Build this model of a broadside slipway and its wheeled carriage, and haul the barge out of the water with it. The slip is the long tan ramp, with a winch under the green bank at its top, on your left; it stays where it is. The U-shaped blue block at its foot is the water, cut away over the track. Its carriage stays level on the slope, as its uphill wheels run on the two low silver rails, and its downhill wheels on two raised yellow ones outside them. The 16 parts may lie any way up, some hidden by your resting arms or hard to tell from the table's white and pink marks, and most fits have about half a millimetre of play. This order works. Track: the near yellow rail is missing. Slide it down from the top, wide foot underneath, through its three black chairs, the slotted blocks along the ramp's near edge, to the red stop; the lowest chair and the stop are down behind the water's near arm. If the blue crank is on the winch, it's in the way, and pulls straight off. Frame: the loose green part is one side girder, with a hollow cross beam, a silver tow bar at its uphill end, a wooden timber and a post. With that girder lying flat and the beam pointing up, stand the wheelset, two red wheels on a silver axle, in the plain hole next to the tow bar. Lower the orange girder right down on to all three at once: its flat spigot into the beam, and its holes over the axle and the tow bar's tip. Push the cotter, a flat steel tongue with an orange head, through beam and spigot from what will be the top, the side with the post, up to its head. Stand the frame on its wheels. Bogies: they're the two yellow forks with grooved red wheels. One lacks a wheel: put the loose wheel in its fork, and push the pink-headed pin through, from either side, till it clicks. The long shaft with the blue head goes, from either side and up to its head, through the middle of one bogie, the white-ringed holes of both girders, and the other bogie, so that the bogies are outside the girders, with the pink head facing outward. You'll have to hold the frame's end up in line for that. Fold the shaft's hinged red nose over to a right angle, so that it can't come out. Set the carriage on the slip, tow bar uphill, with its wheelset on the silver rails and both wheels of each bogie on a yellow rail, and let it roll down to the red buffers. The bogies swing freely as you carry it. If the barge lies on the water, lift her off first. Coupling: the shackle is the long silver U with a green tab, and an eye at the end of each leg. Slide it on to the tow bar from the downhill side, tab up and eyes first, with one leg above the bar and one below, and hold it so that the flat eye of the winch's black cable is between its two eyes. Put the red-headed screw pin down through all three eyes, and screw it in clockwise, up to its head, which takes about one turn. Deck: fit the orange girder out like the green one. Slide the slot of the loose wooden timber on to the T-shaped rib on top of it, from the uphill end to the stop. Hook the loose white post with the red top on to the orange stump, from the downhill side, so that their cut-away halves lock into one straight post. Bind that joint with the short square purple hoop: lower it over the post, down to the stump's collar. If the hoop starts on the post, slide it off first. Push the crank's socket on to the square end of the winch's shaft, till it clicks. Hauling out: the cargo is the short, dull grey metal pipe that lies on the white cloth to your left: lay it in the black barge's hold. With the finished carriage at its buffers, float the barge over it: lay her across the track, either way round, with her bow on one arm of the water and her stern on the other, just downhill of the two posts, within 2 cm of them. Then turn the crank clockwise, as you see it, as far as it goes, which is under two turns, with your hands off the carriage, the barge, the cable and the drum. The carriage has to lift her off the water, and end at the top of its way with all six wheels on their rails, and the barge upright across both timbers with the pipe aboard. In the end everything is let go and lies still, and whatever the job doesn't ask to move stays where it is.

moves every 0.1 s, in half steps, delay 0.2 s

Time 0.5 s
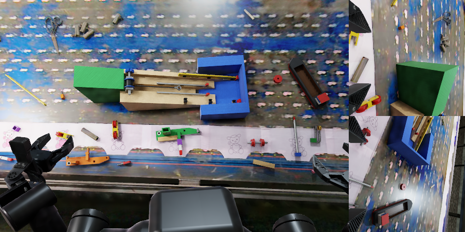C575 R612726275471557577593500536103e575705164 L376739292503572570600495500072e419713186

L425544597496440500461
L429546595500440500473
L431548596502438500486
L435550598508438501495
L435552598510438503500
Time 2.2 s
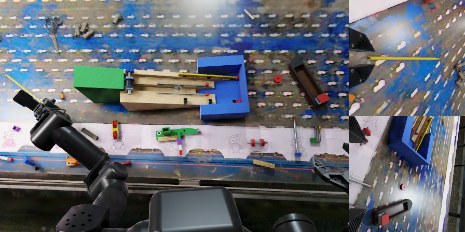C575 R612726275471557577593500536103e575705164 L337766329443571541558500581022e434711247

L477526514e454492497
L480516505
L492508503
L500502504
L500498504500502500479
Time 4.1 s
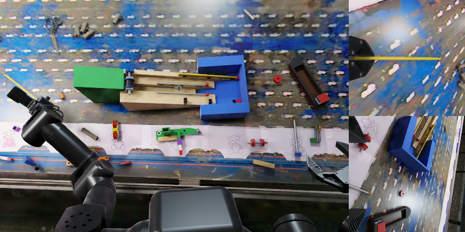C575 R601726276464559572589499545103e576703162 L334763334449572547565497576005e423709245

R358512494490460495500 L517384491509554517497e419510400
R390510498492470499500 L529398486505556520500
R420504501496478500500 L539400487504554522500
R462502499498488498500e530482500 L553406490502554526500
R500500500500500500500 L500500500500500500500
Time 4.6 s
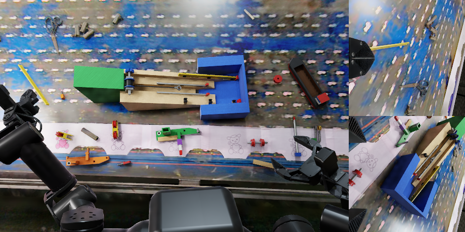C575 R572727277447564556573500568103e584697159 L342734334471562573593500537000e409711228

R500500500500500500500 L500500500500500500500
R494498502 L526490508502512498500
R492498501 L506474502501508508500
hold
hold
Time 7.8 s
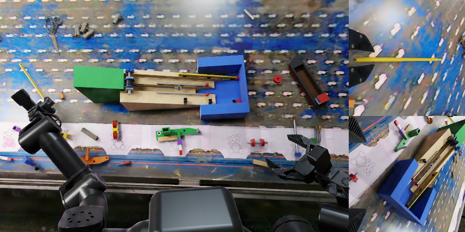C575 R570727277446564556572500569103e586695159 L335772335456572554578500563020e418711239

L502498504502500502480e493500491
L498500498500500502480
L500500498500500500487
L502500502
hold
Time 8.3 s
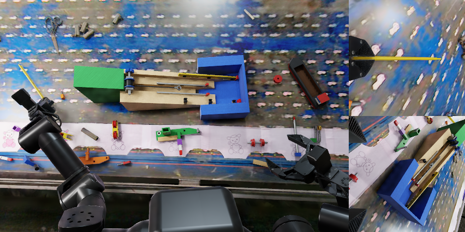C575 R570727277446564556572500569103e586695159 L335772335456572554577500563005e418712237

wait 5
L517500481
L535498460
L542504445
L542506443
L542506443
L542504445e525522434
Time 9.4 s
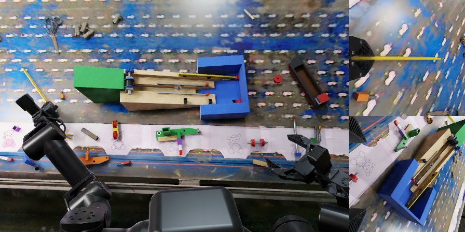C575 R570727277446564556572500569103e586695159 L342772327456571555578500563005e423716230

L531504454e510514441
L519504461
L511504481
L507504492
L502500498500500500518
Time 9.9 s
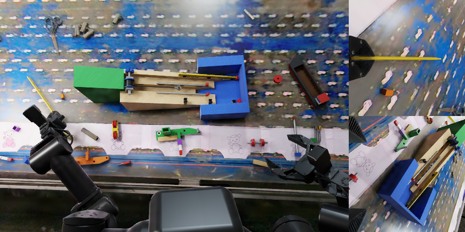C575 R570727277446564556572500569103e586695159 L349772318456571554578500563005e427720220

L500500498500500500518
L500500498500500500514
L500500498500500500506
hold
hold
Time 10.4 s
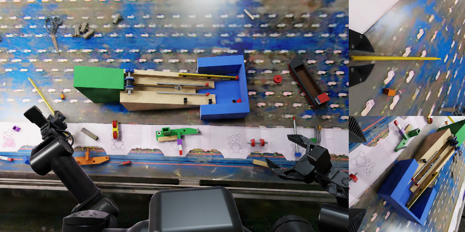C575 R570727277446564556572500569103e586695159 L349772318456572554578500563020e427720220

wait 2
L498496504490500493500
L495492508483500487500
L483474521475500480500
L480472525468500474500e406434608
L474458534468500474500
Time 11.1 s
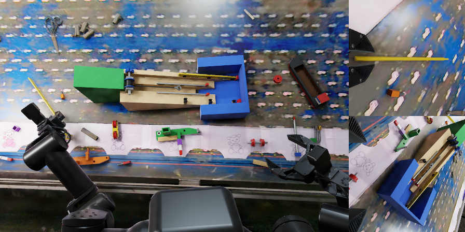C575 R570727277446564556572500569103e586695159 L350774317465583544578500563021e420714228

L470456532468500474500
L476464526475498478500
L481468521483498485500
L491480513490500493500
L491486507
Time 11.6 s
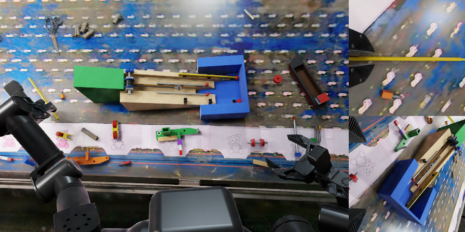C575 R570727277446564556572500569103e586695159 L346769322484597520577499563021e403695250

L494494504
L496500500
hold
hold
hold
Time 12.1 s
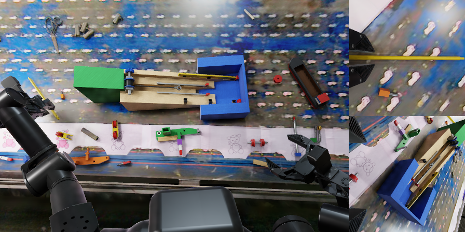C575 R570727277446564556572500569103e586695159 L345767323484597519578500563021e400689254

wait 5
L496512502
L494524506
L496528504
L498522504502500500500
L498512502
L500506498
L502502500500500500479
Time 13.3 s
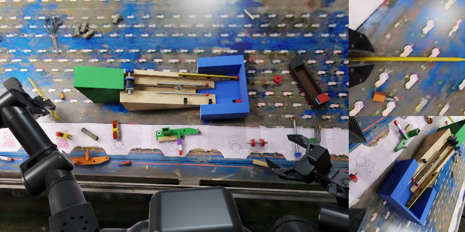C575 R570727277446564556572500569103e586695159 L344772324484597520578500563021e400688255

L502502500500500500479
L504502500500500498487
L504502500
hold
hold
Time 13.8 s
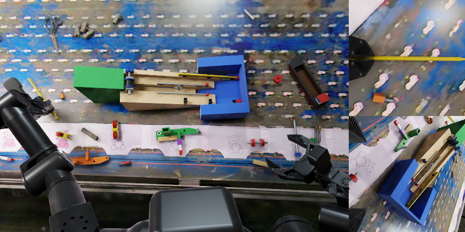C575 R570727277446564556572500569103e586695159 L344772324484597520577500563005e399688254

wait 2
L502490500
L502476500
L500468500
L496464504
L496478502
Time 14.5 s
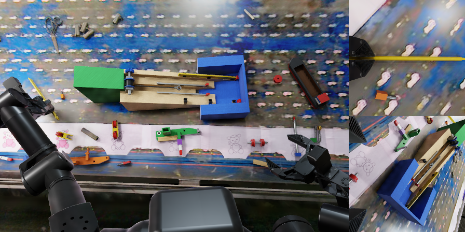C575 R570727277446564556572500569103e586695159 L345769324485597520578499563005e399688255

L496490502
L496496500
L498498500
L498498500
hold
hold
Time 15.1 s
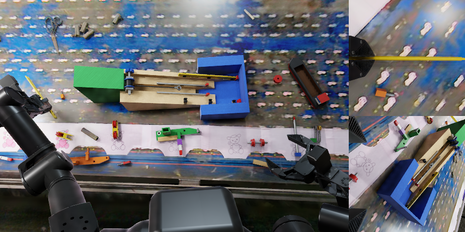C575 R570727277446564556572500569103e586695159 L344766324485597520578499563005e398687254

hold
L502468500496512504497
L506440500494522504497
L495398490489536511497
L497374482485546513497
L511354481481556515497e418354474
L512342475479558517497e433334483
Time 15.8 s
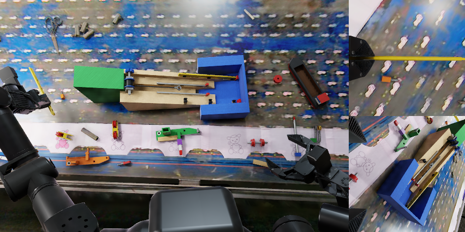C575 R570727277446564556572500569103e586695159 L351752327489597521589501545005e389677250

L530340474479560515497e453326487
L548334473479566511497e467316486
L568330469479570509497e481312483
L585324462477574508497e495304480
L607328455475578508497e505310478
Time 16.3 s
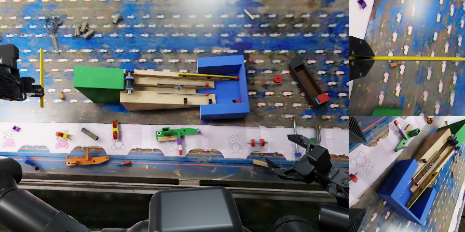C575 R570727277446564556572500569103e586695159 L359726330487598517599512509005e381652250

L622332452473582508497e518320477
L640348451475582510497e527336482
L649368458477580510497e537354488
L650406472483576511497e544386501
L635448497493562510497
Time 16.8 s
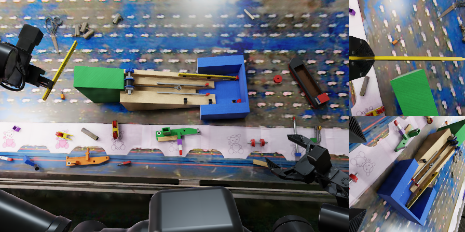C575 R570727277446564556572500569103e586695159 L388702325493599508589510455005e384628251

L626500503492552505497
L628524503490552503497
L620552500490554501497
L614568500492554501497
L601590495490552501497
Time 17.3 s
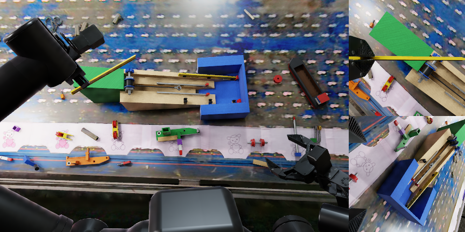C575 R570727277446564556572500569103e586695159 L421700326493600505555508417005e395615257

L590602496490554501497
L565612492488548501497
L547612489488544499497
L525586492492530499497e506548524
L511560491494520502497e501540516
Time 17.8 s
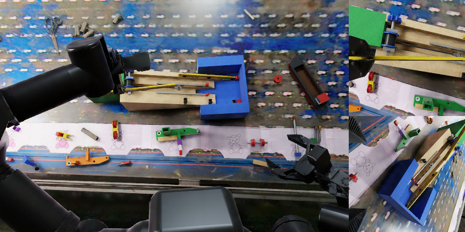C575 R570727277446564556572500569103e586695159 L442724326495600502513502401005e402620267

L508530495496510500497
L504512496
hold
hold
hold
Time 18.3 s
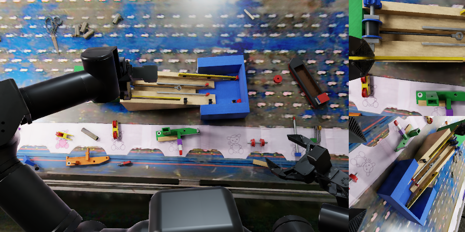C575 R570727277446564556572500569103e586695159 L444732325494600499504500400005e403626270

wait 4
L506506502
L510514503
L514520501
L514522499
L508514501
L502506500
hold
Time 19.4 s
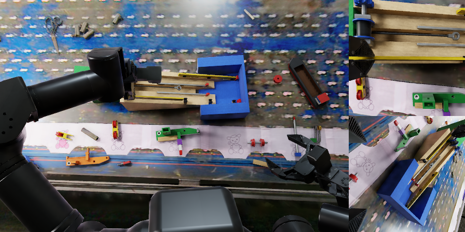C575 R570727277446564556572500569103e586695159 L446735325494600499504499400005e405628272

hold
L502500500
L504502500
L506502500
L506502500
L506502500
L506502498
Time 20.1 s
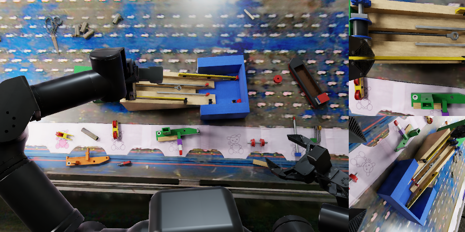C575 R570727277446564556572500569103e586695159 L447736326494600499504499400005e406628272

L504502498
hold
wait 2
L506504500
L514506501
L518506499
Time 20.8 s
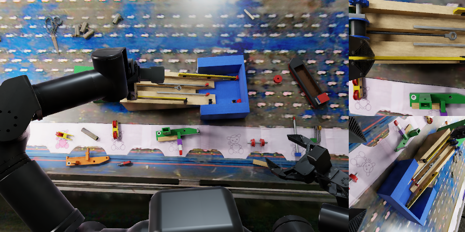C575 R570727277446564556572500569103e586695159 L449736326494600499504500400005e407629273

L518506499
L518506501
L518508501
L518508499
L518506499
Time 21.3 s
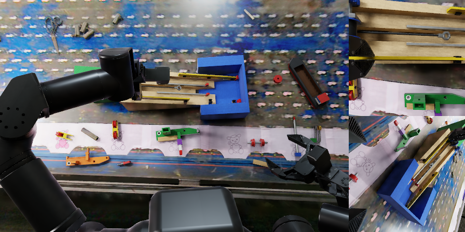C575 R570727277446564556572500569103e586695159 L453737326494600499504500400005e410630275

L520506501
L520506501
L520508499e506514506
L518506499e506514506
L520508499
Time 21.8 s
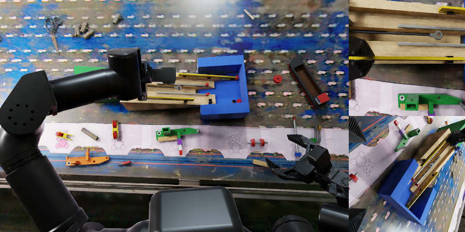C575 R570727277446564556572500569103e586695159 L458739326494600499504500400005e413631277

L518506501
L518506501
L518506501
L520508499
L520508499
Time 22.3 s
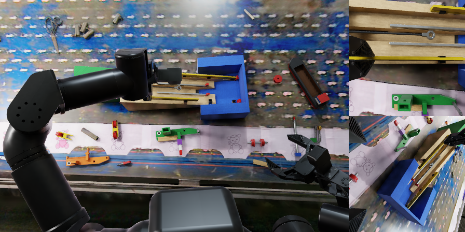C575 R570727277446564556572500569103e586695159 L462740326494600499504500400005e416634279

L520506499
L518506501
L518506501
L518506501
L520506499
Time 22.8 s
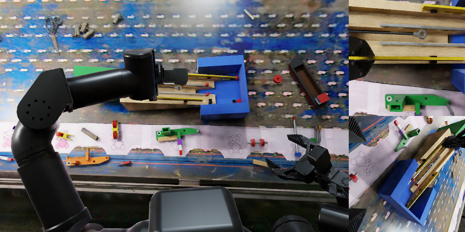C575 R570727277446564556572500569103e586695159 L467742326494600499504500400005e420636280

L520508499
L520508501
L518506501
L518506499e508514505
L518506499e508514505
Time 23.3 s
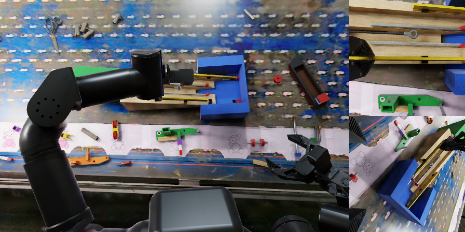C575 R570727277446564556572500569103e586695159 L472744327494600499504500400005e424638282

L520508499
L520506501
L522508501
L522508501
L520508501
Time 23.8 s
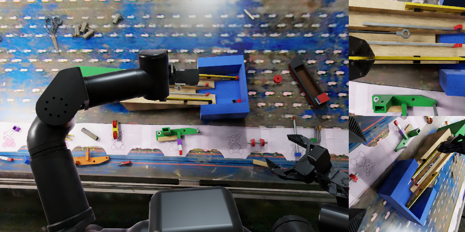C575 R570727277446564556572500569103e586695159 L476745327494600499504499400005e427640283

L522508501
L522508500
L522508501
L520508501
L520508501e508520503
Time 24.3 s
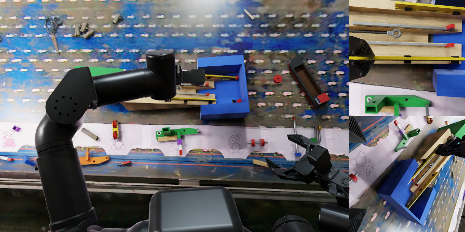C575 R570727277446564556572500569103e586695159 L481746327494600499504499400005e431642284

L522508501e508522503
L522510500
L522508500
L520508501
L520508501
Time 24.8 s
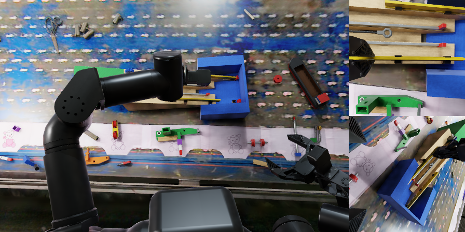C575 R570727277446564556572500569103e586695159 L486748327494600499504499400005e435645285

L518508501
L518508501
L518508501
L518508501e510518501
L518508501e508520501
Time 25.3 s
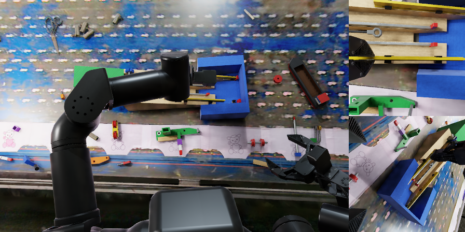C575 R570727277446564556572500569103e586695159 L490749327494600499504499400005e439647285

L520510499
L518508499
L518508501
L518508501
L518508501
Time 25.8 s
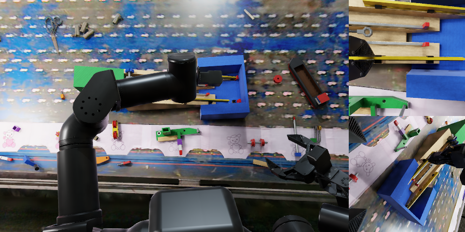C575 R570727277446564556572500569103e586695159 L495751327494600499504499400005e443651285

L518508501
L520508501
L520510501e510518499
L518510501e510520499
L518510499
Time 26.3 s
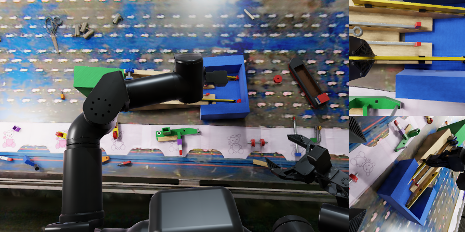C575 R570727277446564556572500569103e586695159 L500752328494600499504499400005e448652285

L518508501
L518508501
L514508501
L508506501
L506506500
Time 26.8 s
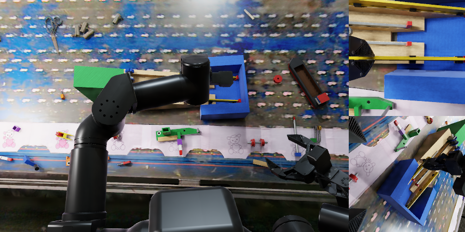C575 R570727277446564556572500569103e586695159 L504754328494600499504499400005e452655284

L506504500
L504504500e498512500
L504504500e494512500
L504504500
L500500500500500500497
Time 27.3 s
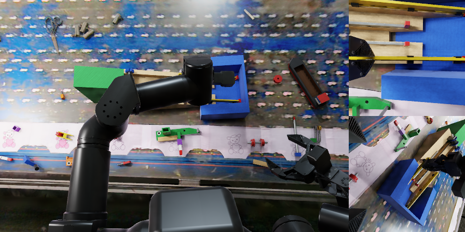C575 R570727277446564556572500569103e586695159 L505754328494600499505499400005e453656284

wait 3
L500500500500500500524
L500500500500500500524
L500500500500500500519
L500500500500500500508
hold
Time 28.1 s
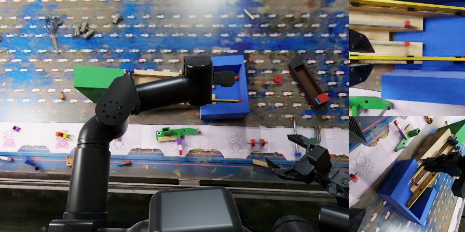C575 R570727277446564556572500569103e587695159 L505754328494600499505499400025e453657284

hold
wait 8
R504524504500486502500 L502468502
R509548509500472502500 L504438502
R517580515498456504482 L506436504
R519598521500444506482 L502452506
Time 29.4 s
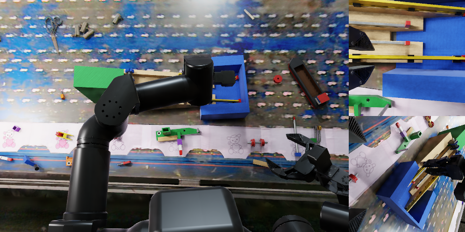C575 R571731278441563550565500576103e591696165 L505749327493600498505499400027e452655284

R524608526501442510470 L470474500512510503500
R522608526501442512478 L438486498522520507500
R522602528503446514471 L399490487534530502500
R522592532505450516479 L373486483544536497500
R516566529505466512483e498516652 L360484460532516474500
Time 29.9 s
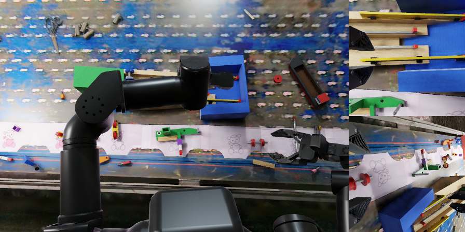C575 R575757281418556513517502598068e605700191 L496742328492598516491516402027e435650281

R508542529503478508492e494502624 L361484446517496453500
R507520515500488502500 L364484437506474444500e265548328
R501504512 L367484429498462446500e307540296
R496500504 L377484417494458445500
R496500498e518482503 L380486410491454449500
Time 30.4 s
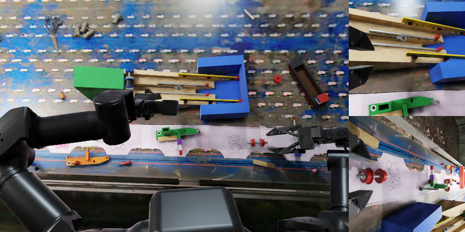C575 R578766285414550499499500600052e606702216 L467736316527590535505535406027e387652253

R496500498e524478504 L384484404489452451500
R503506492 L393482398491452451500
R498504496 L399484389491452453500
L406486381489452453500
L428490403488460463500e541424374
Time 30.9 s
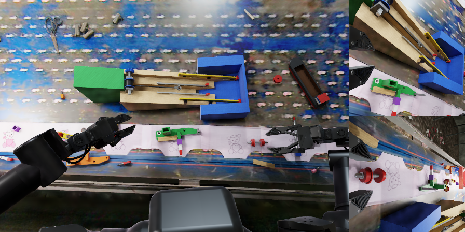C575 R577767285413550498499501600052e609700217 L443729293552573545552516416027e370644203

Re516484507 L445498428492470475500e535438426
Re516484507 L473504460495486490500
R504504494 L485510481494494498500
L498502496
hold
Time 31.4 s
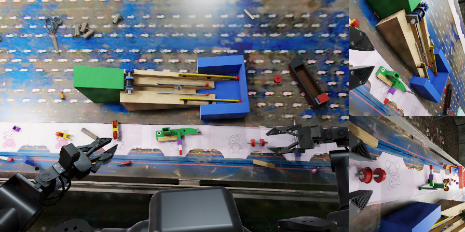C575 R577767285413550499499501600052e610698218 L433727279555565553569500428027e376633180

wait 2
R478512500502500502500
R458524499502500504500
R448530496
R454526499
R466516500
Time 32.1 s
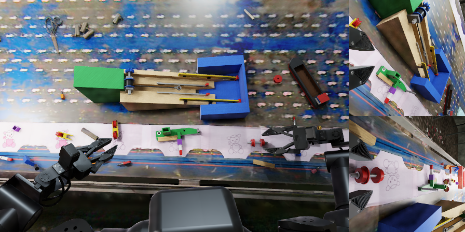C575 R571770285413549499499500600052e608700218 L433727279555565553569500428027e376632180

R474512498
R486508497
R492504495
R496502498498500502469
R498502498498500502469
